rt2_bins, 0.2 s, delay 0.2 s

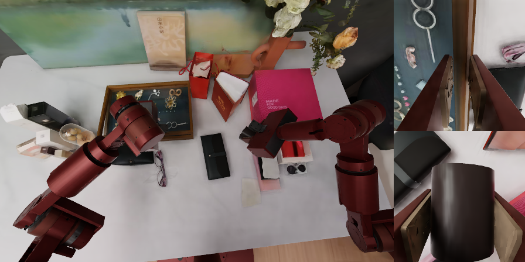R 502 -131 114, 24 33 -91, 81 -59 0, 36. L 519 197 88, 14 2 -99, -99 -7 -14, 11. Camera 322 46 683, 33 0 -95, 0 -100 0

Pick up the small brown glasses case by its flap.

0 127 128 132 128 128 128 174 128 128 128 128 128 128 255
